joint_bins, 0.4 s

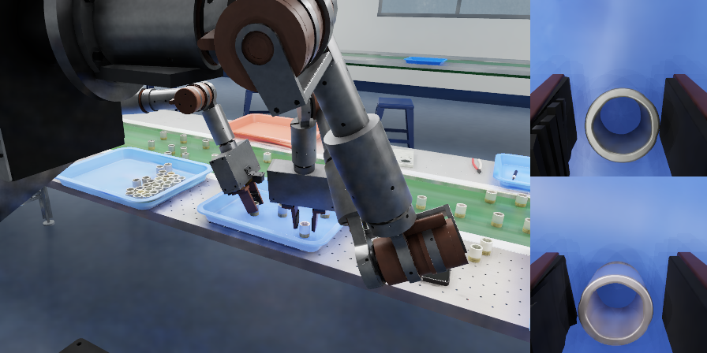R joints -79 66 80 -127 27 115 25, 377 -296 35, 25 6 -97, 22 -98 -1, 32. L joints -128 -112 153 -63 -25 73 -1, 408 -144 30, 8 -41 -91, -98 -22 1, 32. Camera -392 -647 478, 80 47 -37, 51 -86 0

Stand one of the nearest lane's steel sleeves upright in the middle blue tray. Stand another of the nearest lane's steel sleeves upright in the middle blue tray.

147 127 123 130 139 150 136 128 123 128 125 119 126 139 125 126
